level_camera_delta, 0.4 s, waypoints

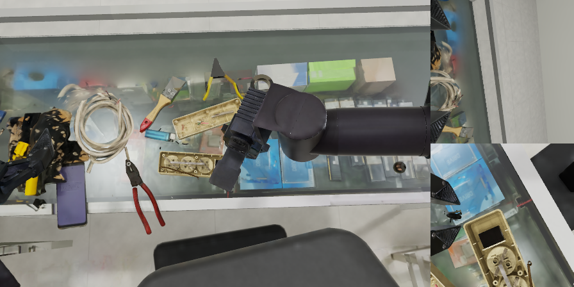R 64 851 182, 1 100 0, -90 1 45, 29. L -349 631 181, 9 56 82, 99 3 -14, 103. Camera 867, 0 97 22, 100 0 0

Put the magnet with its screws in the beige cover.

R500501499500500500471
